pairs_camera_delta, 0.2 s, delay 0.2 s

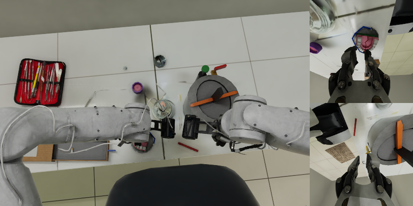R 196 96 801, -9 24 97, 17 -95 25, 20. L -56 117 920, 0 25 97, -4 97 -25, 20. Camera 993, 0 -26 -97

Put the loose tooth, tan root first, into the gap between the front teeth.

R: position x=+0 y=+0 z=+0 rotation rx=+0.1 ry=+0.0 rz=+0.1 | L: position x=-50 y=+8 z=-10 rotation rx=-0.2 ry=-4.3 rz=-15.9 grip=+1
